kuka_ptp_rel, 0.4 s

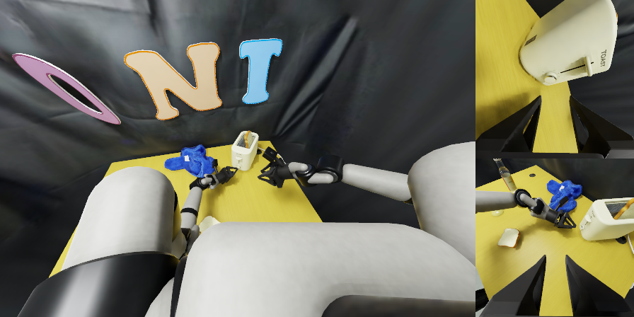R joints -23 71 -51 -140 39 28 -8, 405 -39 241, 36 68 -64, 89 -46 1, 32. L joints 5 11 0 -80 49 38 -32, 566 83 64, 65 -72 -25, -15 -44 88, 48. Torso joints 709. Base. Camera 62 61 688, 70 0 -72, 1 -100 0

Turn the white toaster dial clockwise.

R: GRIP(33.5)
L: PTP_REL {A1 -0.02, A2 -0.23, A3 -0.11, A4 0.00, A5 -0.20, A6 -0.32, A7 -0.32}
L: GRIP(48.3)
